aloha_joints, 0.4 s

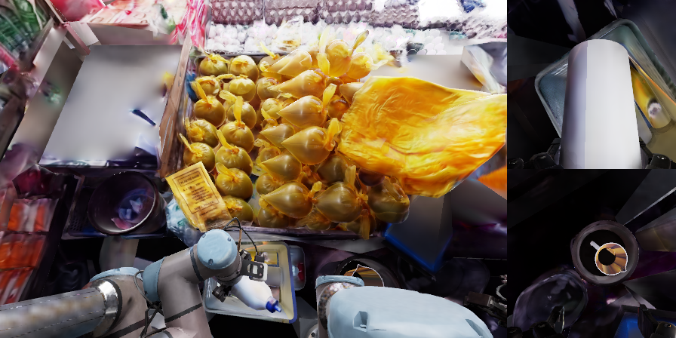R joints 0 -100 130 -120 -88 -59, 143 -614 125, 3 -1 -100, 50 87 1, 79. L joints 25 -100 147 -134 -104 58, 177 25 34, -25 -6 -97, 83 -53 -18, 77. Camera 227 -56 821, 38 5 -92, 4 -100 -4
[0.433, -1.741, 2.569, -2.341, -1.819, 1.006, 0.88, 0.002, -1.746, 2.269, -2.090, -1.543, -1.032, 0.90]

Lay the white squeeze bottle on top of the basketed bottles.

[0.052, -1.262, 2.545, -2.512, -1.429, 0.601, 0.42, 0.002, -1.746, 2.269, -2.090, -1.543, -1.032, 0.90]
